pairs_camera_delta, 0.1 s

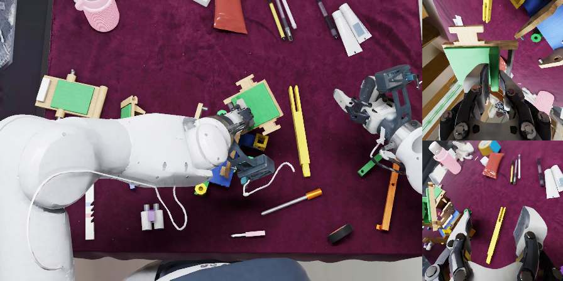R 283 -105 1156, -52 -64 57, 84 -29 45, 69. L 63 -54 1160, 38 -30 87, -79 38 48, 13. Camera 1326, 0 -24 -97

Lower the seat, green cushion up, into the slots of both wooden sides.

R: position x=+0 y=+0 z=+0 rotation rx=+0.0 ry=+0.0 rz=-0.1 grip=+1 | L: position x=-12 y=+8 z=+18 rotation rx=-10.9 ry=-5.3 rz=-12.1 grip=-13
